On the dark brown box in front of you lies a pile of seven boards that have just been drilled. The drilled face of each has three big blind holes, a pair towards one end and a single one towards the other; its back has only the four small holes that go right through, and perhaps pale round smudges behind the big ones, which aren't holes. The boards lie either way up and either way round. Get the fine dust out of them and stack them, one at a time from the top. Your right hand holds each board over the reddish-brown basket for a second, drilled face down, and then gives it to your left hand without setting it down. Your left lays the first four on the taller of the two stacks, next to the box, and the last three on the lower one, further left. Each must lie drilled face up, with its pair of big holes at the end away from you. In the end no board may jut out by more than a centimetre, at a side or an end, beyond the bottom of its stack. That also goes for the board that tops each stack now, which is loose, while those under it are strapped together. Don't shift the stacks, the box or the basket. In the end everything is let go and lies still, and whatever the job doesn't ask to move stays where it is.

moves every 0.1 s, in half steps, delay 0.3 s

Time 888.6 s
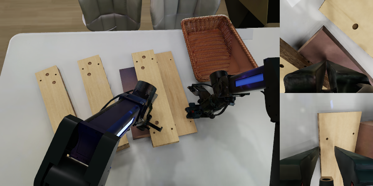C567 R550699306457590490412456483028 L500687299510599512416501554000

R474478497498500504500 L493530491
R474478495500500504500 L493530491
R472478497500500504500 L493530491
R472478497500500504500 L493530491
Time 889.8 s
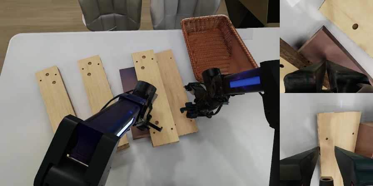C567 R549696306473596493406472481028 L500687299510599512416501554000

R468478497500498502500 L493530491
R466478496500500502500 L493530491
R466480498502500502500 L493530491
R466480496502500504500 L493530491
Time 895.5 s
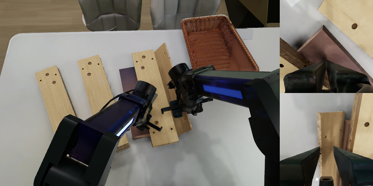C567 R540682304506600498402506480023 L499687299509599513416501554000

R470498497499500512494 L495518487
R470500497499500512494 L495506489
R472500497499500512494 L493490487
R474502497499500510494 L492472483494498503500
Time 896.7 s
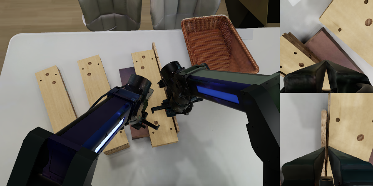C567 R529678303495600497403494478004 L495672296511598513414503551000

R512512499501502490500 L453478507510470467500
R512510499501502490500 L455476509510470465500
R514510500501502492500 L455476509510470465500
R512506497501502492500 L453476509510470465500
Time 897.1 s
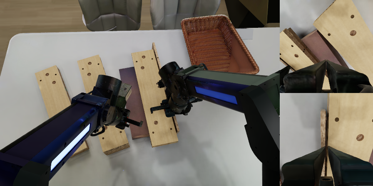C567 R528678303497600498402496479004 L483665296527594522408518536000

R512502497501502492500 L455476511510470465500
R516496500501504488500 L455476511510470465500
R516492502501504488500 L453474509510470465500
R521484508503504488500 L453474509510470465500
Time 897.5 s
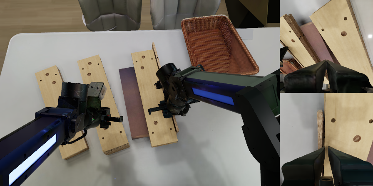C567 R527679302496600497403495478004 L475662297539586533408534521000

R525478511503504488500 L453474511510470465500
R533466512503504486500 L453474511510472465500
R539456514505504487500 L451472511510472465500
R541466527502504502500 L451472509512472463500
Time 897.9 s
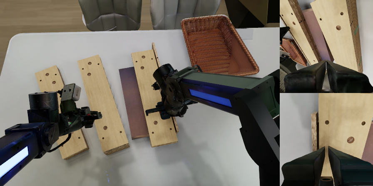C567 R525678301495600496403494478004 L465658298548574547415552507000

R540482541498504516500 L451472509512470463500
R535492544495504526500 L451472511510470463500
R533496544497502526500 L451472511510472465500
R528498541495500528500 L449474511510472465500
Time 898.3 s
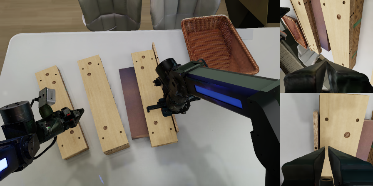C567 R525672302490599495403489478004 L455653300553559561427569496000

R528498543495500530500 L449474509510472465500
R532498540495502530500 L469482507507482477500
R532500536493500527500 L489488505503492488500
R530500535493500527500 L502496502
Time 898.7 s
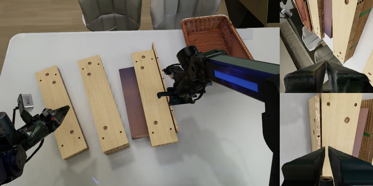C567 R527671310466593491408465481004 L445649301551543575445583490000

R529502533493500527500
R526504519495500513500
R527504515495500512500
R524504517495500513500
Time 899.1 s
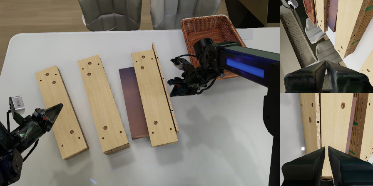C567 R528669318443582488420442484004 L442647302549538579451586489000

R528506519495502513500
R529508511496502504500
R529506511498500502500
R523506511497498506500
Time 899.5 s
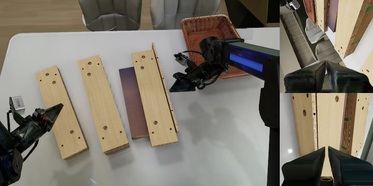C567 R528669321431571485430430485004 L442647302549538578452587488000

R525508513495500508500
R527508511493502507500
R525508509496500504500
R524508503
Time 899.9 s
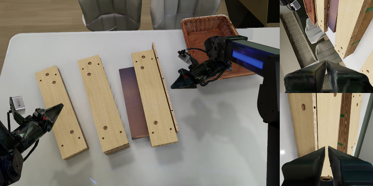C567 R529668324425564485437423486004 L442647302549538578452587488000

R522510498497500494500
R523510496497500492500
R525512497497500492500
R524512499497500490500
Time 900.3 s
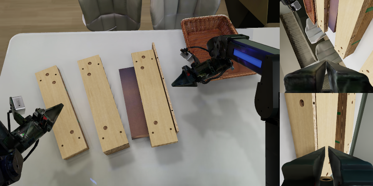C567 R529668326420558484443419488004 L442647302549538578452587488000

R524512499499502490500
R520510498499500490500
R512506499501500494500
R504500500
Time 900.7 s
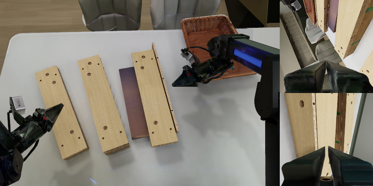C567 R530668326421558483443419488004 L442647302549538578452587488000

hold
hold
hold
hold
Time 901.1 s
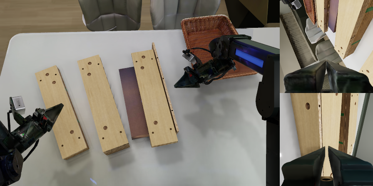C567 R532670325422561483440420489004 L442647302549538578452587488000

hold
R500518500500500500532 L500500500500500500534
R498534500498500500532 L500500500500500500534
R498532500498500500521 L500500500500500500523
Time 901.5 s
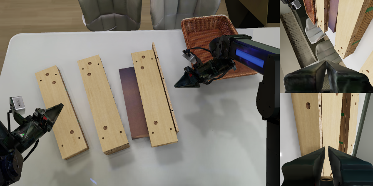C567 R532669325422561483440421488004 L442647302549538578452587488000

R496534498 L500500500500500500505
R494530499
R492532497
R490528495
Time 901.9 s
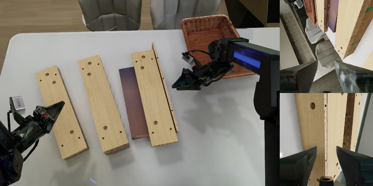C567 R532674326423561484440421488035 L442647302549538578452587488033

R488522495
R488522495
R490516495
R488512495
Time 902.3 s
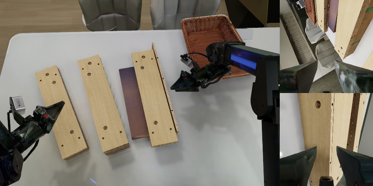C567 R531677326423561484440421488035 L442647302549538578452587488033

R485510494
R483510494
R487508495
R494506495
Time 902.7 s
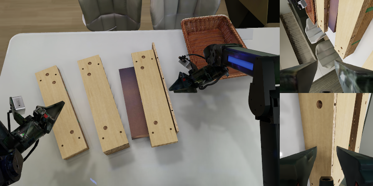C567 R530679326423561484440421488035 L442647302549538578452587488033

R496504496
R496504496
R496504498
R496502498
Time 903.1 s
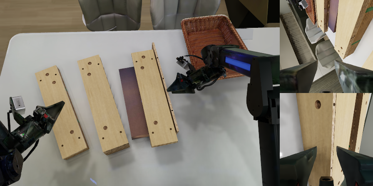C567 R528680325423562484440421488035 L442647302549538578452587488033

R496502498
hold
hold
hold
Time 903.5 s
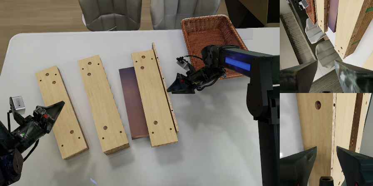C567 R528680325423562483440421488035 L442647302549538578452587488033

hold
hold
R500506500
R498510500
